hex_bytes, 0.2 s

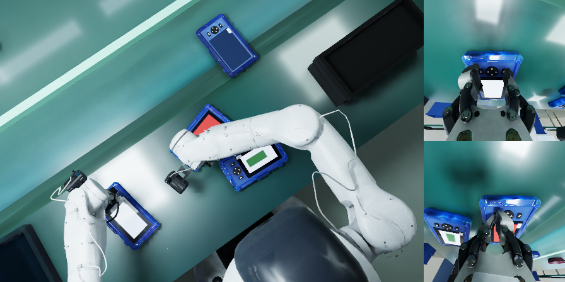R -59 1407 139, 0 100 -1, -78 1 62, 0. L -340 1406 -5, -1 100 -1, 68 1 73, 48. Camera 1445, 0 99 14, 100 0 0

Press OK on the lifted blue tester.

801804798800800800FFF8008008008008008009DE
